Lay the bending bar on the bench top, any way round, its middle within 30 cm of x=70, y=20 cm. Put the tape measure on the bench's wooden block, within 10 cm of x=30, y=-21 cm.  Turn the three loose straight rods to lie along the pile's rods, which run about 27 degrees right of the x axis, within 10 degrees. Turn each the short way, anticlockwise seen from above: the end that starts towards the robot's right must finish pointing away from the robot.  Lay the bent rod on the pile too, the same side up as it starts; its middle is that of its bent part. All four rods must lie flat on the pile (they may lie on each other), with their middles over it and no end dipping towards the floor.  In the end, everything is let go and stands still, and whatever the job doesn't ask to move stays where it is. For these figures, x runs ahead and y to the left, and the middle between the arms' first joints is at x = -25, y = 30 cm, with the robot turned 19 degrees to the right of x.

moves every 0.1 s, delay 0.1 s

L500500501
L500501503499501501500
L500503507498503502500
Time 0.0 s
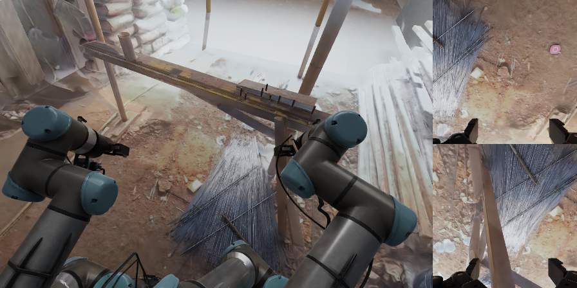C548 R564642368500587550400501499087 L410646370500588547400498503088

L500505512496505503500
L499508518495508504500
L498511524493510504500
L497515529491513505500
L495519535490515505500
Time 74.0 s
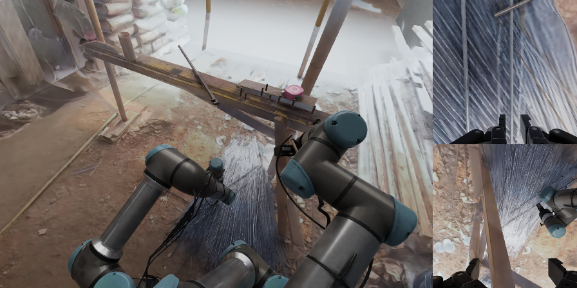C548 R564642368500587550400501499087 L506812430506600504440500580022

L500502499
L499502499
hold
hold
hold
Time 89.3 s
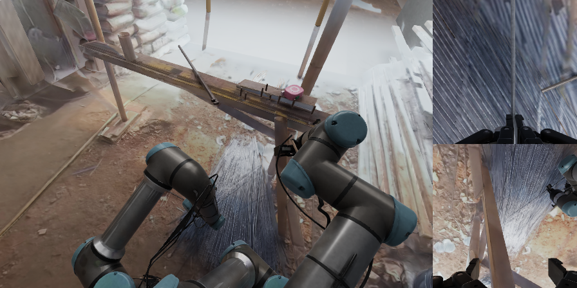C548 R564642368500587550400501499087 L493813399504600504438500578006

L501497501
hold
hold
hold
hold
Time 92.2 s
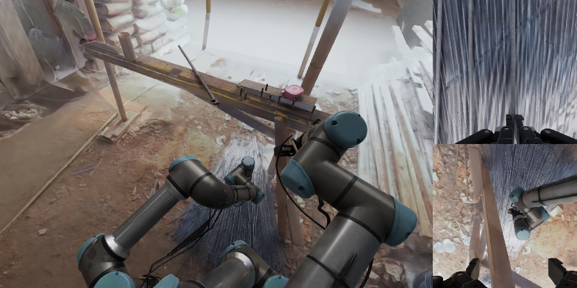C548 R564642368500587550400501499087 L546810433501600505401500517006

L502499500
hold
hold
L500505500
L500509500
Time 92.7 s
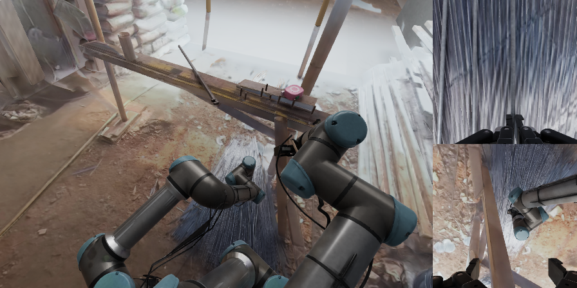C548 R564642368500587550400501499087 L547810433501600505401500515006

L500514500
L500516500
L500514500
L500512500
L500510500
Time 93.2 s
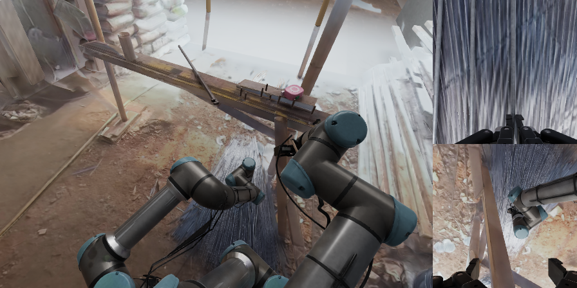C548 R564642368500587550400501499087 L547814433501600505401500515006

L500509501
L500509501
L500506501
L500504501
L500502501500500500517
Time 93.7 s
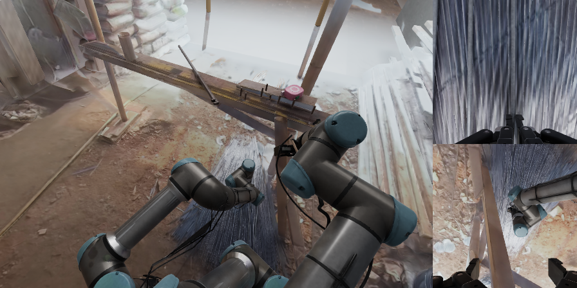C548 R564642368500587550400501499087 L547816433501600505401500515006

L500501500500500500517
L500500500500500500517
L499500500500500500517
L499495500500500500512
L499491500
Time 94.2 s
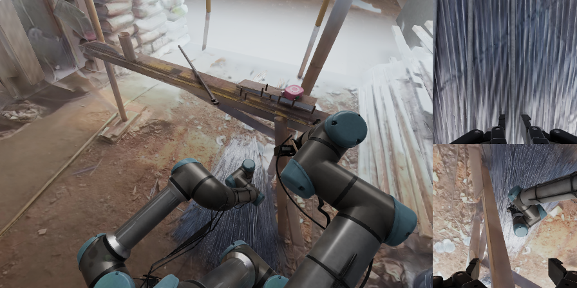C548 R564642368500587550400501499087 L547817433501600505401500515023

L499487499
L500482500
L500480500
L500479500
L500483500
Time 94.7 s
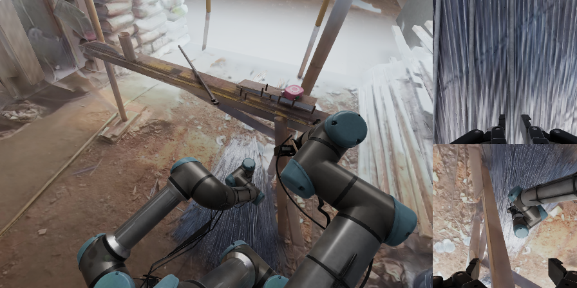C548 R564642368500587550400501499087 L547814433501600505401500515023

L500488500
L501492500
L501494500
L501496500
L501496500
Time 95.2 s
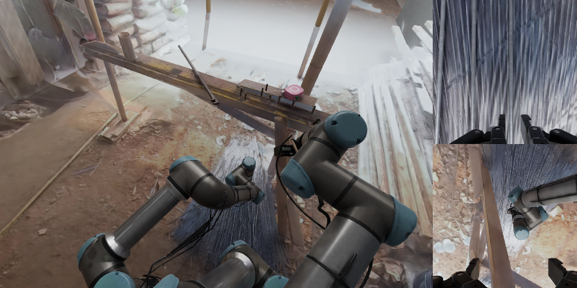C548 R564642368500587550400501499087 L547811433501600505401500515023

L501497500
L501498500
hold
hold
hold
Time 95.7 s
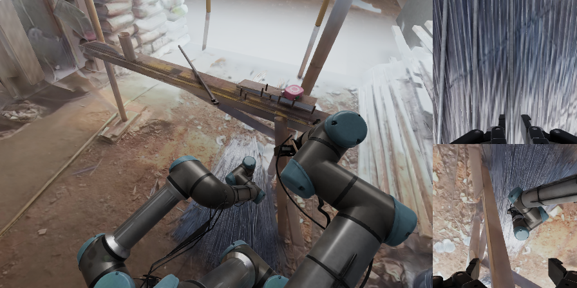C548 R564642368500587550400501499087 L547810433501600505401500515023

hold
L488501506500497500500
L458503521500490500500
L411505540499478500500
L355506559499465499500
L371505551499469499500
L401504537499476499500
L371504537499469499500
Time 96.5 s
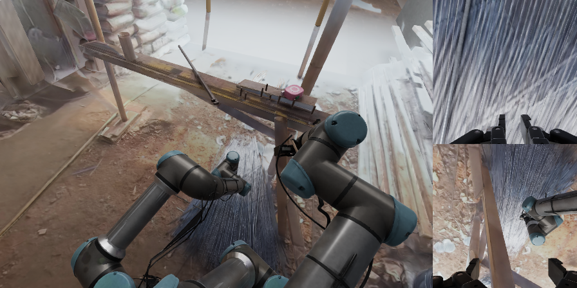C548 R564642368500587550400501499087 L521811444500600505400500493023

L400503526499476500500
L346505529498464499500
L376504521499471499500
L332505515498460499500
L368503508499469499500
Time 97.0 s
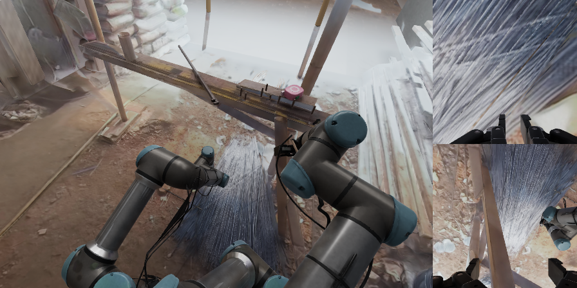C548 R564642368500587550400501499087 L484812452499600503407500464023

L334504498498460499500
L372502495499469499500
L348503484499463499500
L386502485499472499500
L372502475499468499500
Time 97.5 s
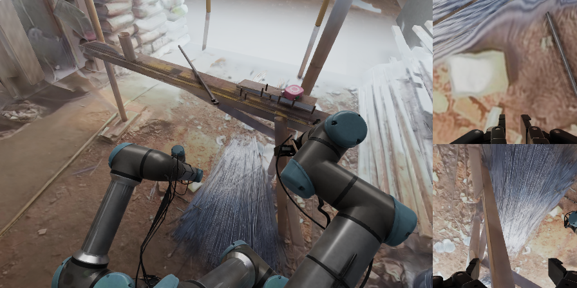C548 R564642368500587550400501499087 L445813452499600501423500436023

L377501470499468499500
L394501471499472499500
L423501477499480499500
L453500485499488500500
L475500492500493500500
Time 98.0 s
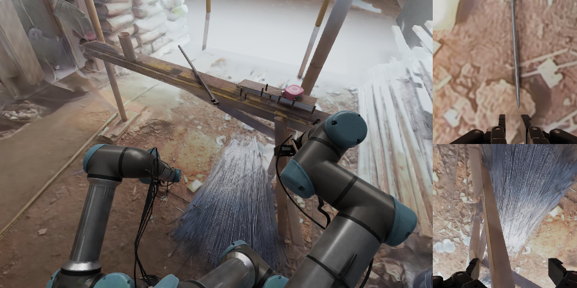C548 R564642368500587550400501499087 L408814444500600500448500415023

L487500496500497500500
L493500498
L496500499
L498500500
hold
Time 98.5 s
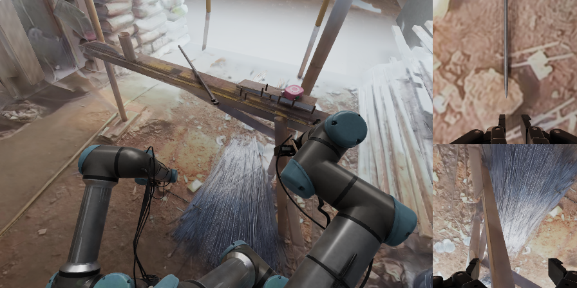C548 R564642368500587550400501499087 L404814442500600500452500413023

hold
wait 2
L502505502500500500506
L502510503500500500506
L503516503500500500506
L502521501500500500506
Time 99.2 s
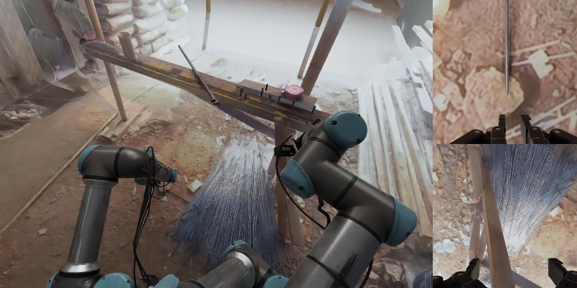C548 R564642368500587550400501499087 L404814443500600500452500412024

L502518501
L502516500
L502514499
L501513499
L501512499
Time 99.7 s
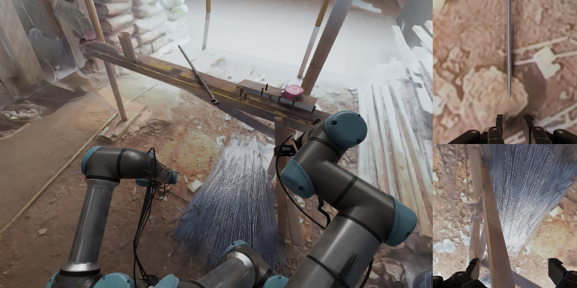C548 R564642368500587550400501499087 L404819443500600500452500412029

L501510499499500500481
L501507499499500500481
L501505499499500500481
L501504498
L501502498499500500480
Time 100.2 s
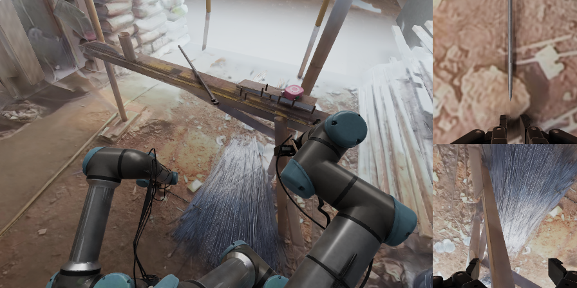C548 R564642368500587550400501499087 L404821443500600500452500412021

L501501498500500500491
L501498498500500500491
L501495498500500500491
L501491499500500500495
L501486499500500500495
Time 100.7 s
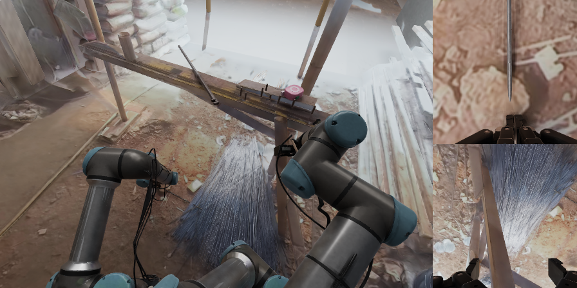C548 R564642368500587550400501499087 L404821443500600500452500412005

L501482501500500500495
L501480501
L501479501
L500479501
L500483501
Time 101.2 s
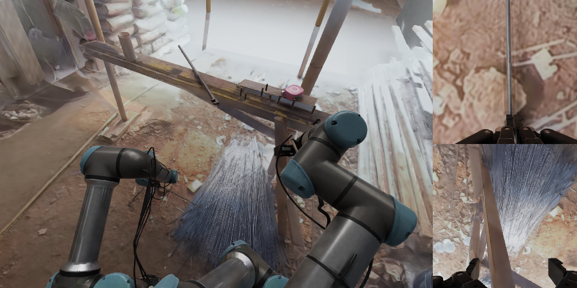C548 R564642368500587550400501499087 L404816443500600500452500412005

L500488500
L500492500
L500495500
L500496500
L500497501
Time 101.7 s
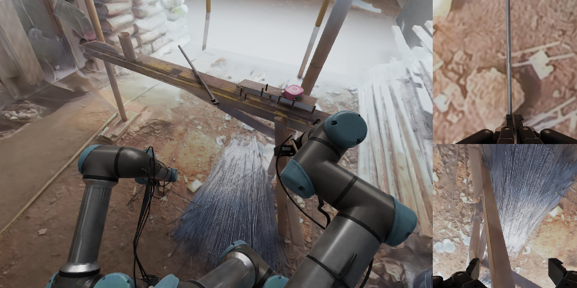C548 R564642368500587550400501499087 L404813443500600500452500412005

L500498501
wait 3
L501500500
L504500501500498500495
L508500503500496500495
L514500505500494500495
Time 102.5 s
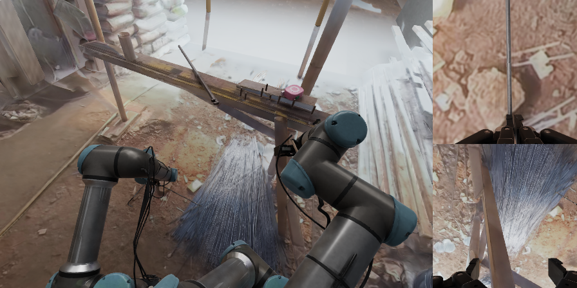C548 R564642368500587550400501499087 L404813443500600500452500412005

L520500508500491500495
L526500510500489500495
L533500511501486500495
L539501512500483500495
L544502513501481500495
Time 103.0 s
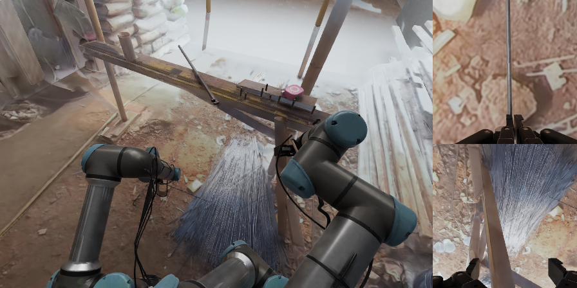C548 R564642368500587550400501499087 L410812446500600500461500408005

L550502514500479500495
L555502514501477500495
L559501514500475500495
L564501513501473500495
L568501512501472499495
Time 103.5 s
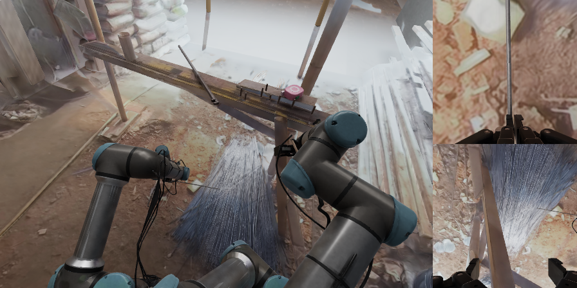C548 R564642368500587550400501499087 L425811450500600501482501402005

L572501511501471499495
L576500510501470499495
L579500508500468499495
L582500506500467499495
L584500504500467499495
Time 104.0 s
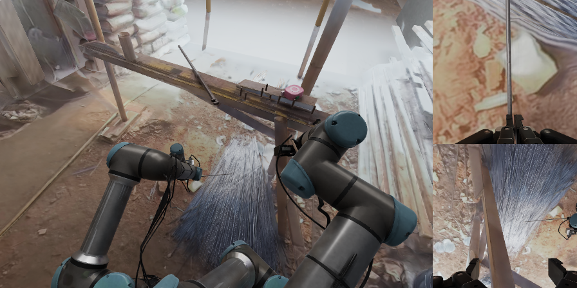C548 R564642368500587550400501499087 L447811454501600502513502401005

L586500501500466499495
L587500499501466498495
L588499496501466498495
L588499494501466498495
L587499491500466498495
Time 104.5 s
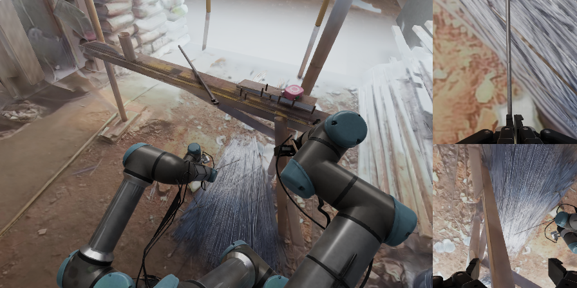C548 R564642368500587550400501499087 L473810455501600504546503411005

L586499488500467498495
L585499486500467498495
L583499484500468498495
L581499482500469498495
L578499480500470498495
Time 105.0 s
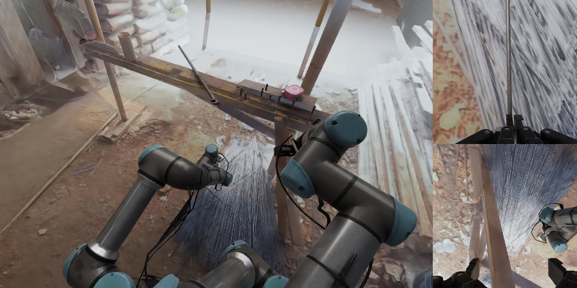C548 R564642368500587550400501499087 L498809453502600505574501432005

L575499479500471498495
L571499478500472498495
L566500478499474498495
L562500478499475498495
L557500478499477498495
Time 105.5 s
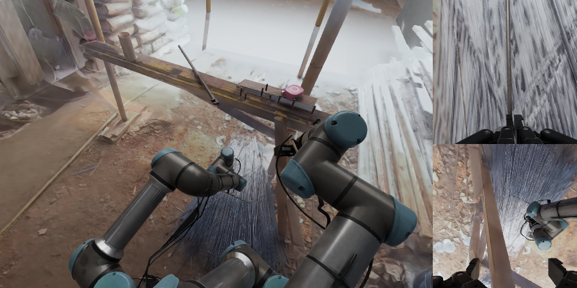C548 R564642368500587550400501499087 L521807447503600505590500457005

L551500479499480498495
L545500480500482499495
L539501482500485499495
L532501484500487499495
L525502487500490499495
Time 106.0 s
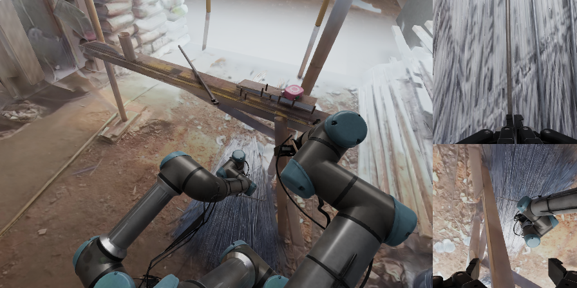C548 R564642368500587550400501499087 L536806442504600506597498477005

L518502491500493499495
L511503494500495500495
L507503496
L504503498
L501503498
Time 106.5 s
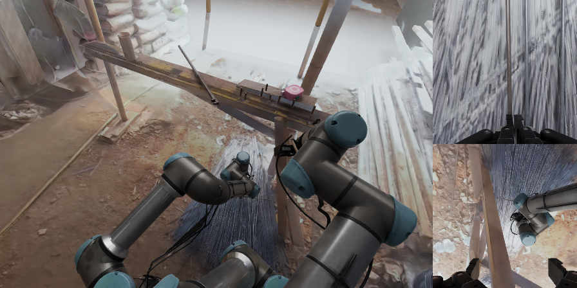C548 R564642368500587550400501499087 L541806439504600506599497484005

L500503499
L500503499
L500502499
hold
hold
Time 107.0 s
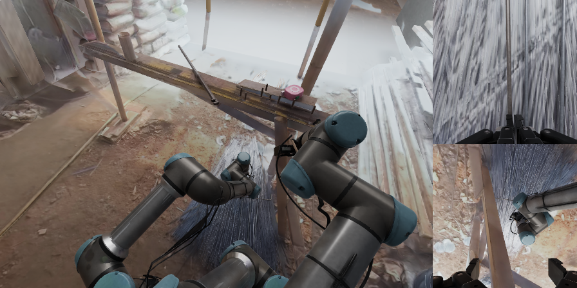C548 R564642368500587550400501499087 L541807439504600506599497485005

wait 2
L500505501
L500510501
L500515501
L500517501
L500514501
L500513501
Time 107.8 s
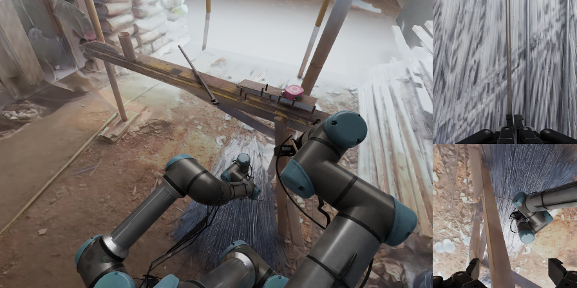C548 R564642368500587550400501499087 L541810439504600506599497485005

L500511501
L500510501
L500509501
L500507501
L500504501
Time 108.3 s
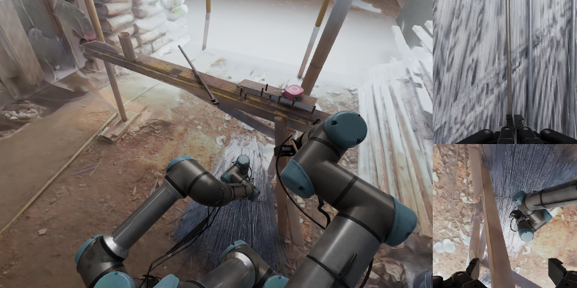C548 R564642368500587550400501499087 L541814439504600506599497485005

L500502501500500500525
L500501500500500500525
L500500500500500500525
L499500500500500500525
L499495500500500500519
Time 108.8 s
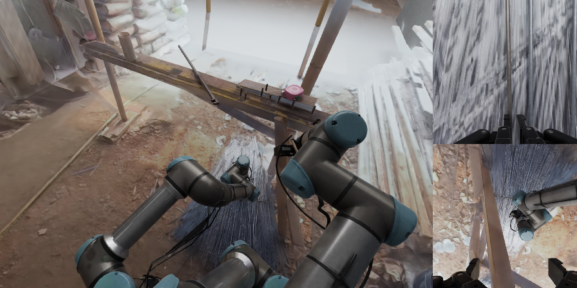C548 R564642368500587550400501499087 L541814439504600506599497485019

L499490500
L499485500
L500480501
L501477501
L501477501
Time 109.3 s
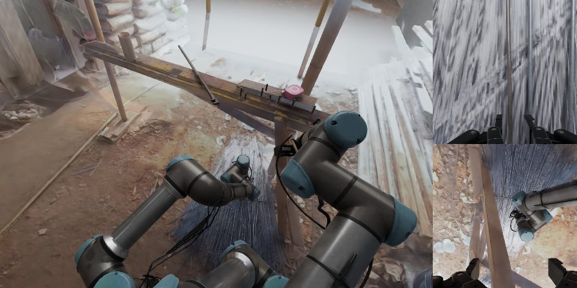C548 R564642368500587550400501499087 L541812439503600506599498485030

L501482501
L500486501
L500491501
L500494501
L500495501
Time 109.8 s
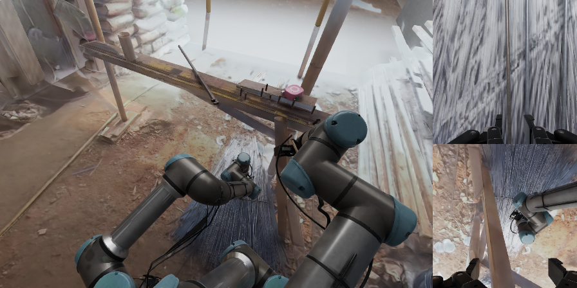C548 R564642368500587550400501499087 L541808439503600506599498485030

L500496501
L500497501
L500498501
hold
hold
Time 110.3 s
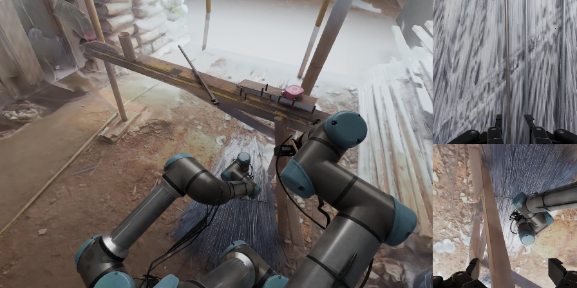C548 R564642368500587550400501499087 L541807439504600506599497485030

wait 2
L498485502
L493447506
L484400509
L473359508
L475378506
L469374501
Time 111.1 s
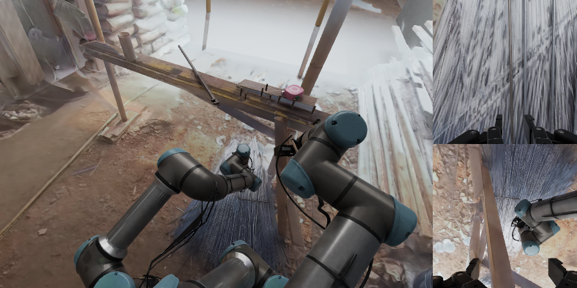C548 R564642368500587550400501499087 L538787441504600506599497485030

L471397497
L478426497
L485453497
L492475498
L496488498
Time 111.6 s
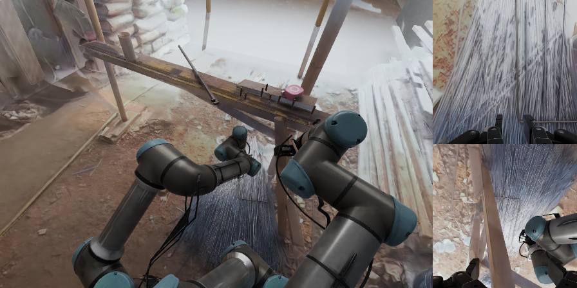C548 R564642368500587550400501499087 L531759441504600506599497485030

L498495499
L499498499
hold
hold
hold
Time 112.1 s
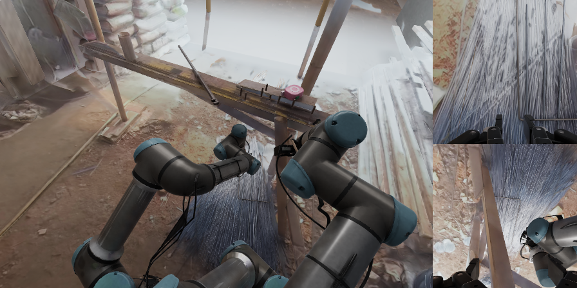C548 R564642368500587550400501499087 L530757441504600506599497485030

hold
hold
hold
hold
hold
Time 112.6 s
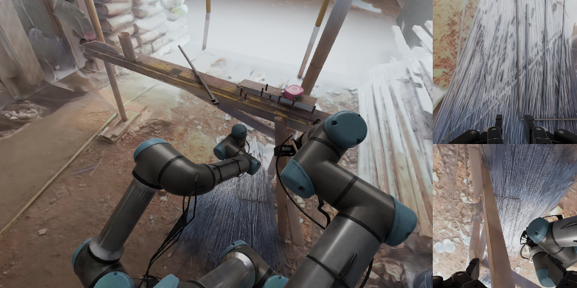C548 R564642368500587550400501499087 L530757441504600506599497485030

hold
hold
hold
hold
hold
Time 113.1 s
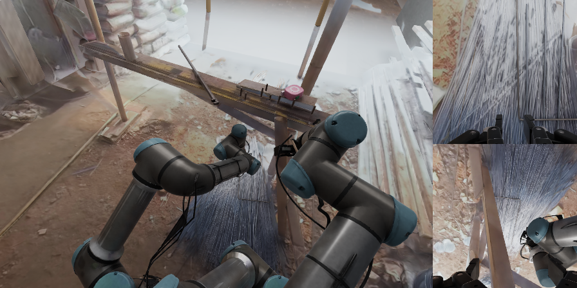C548 R564642368500587550400501499087 L530757441504600506599497485030

done
